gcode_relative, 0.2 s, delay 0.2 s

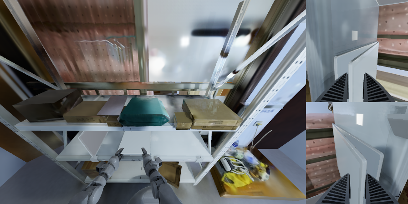R 473 116 39, 81 40 -43, -46 -2 -89, 34. L 468 300 44, 88 -14 -44, 45 1 89, 33. Base. Camera 55 26 838, 84 0 -54, 0 -100 1

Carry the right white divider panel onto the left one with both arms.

T1 G91 G1 X-12.1 Y-0.5 Z-0.6 A0.0 B0.0 C0.0 S35.2
T2 G91 G1 X-12.4 Y-1.5 Z-1.0 A-0.2 B0.0 C-0.1 S35.4
